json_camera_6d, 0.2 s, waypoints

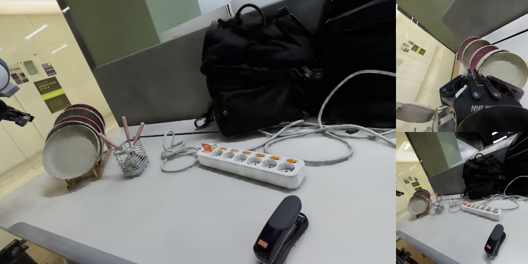R -595 -51 726, 0 9 100, 88 48 -5, 13. Camera 356, -29 -88 -38
{"arm": {"position": [-0.595, -0.051, 0.726], "rotation": [0.482, -0.873, 0.080, 0.876, 0.479, -0.047], "gripper": 0.013}}

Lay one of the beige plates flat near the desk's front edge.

{"arm": {"position": [-0.598, -0.019, 0.720], "rotation": [0.329, -0.933, 0.146, 0.942, 0.316, -0.111], "gripper": 0.018}}
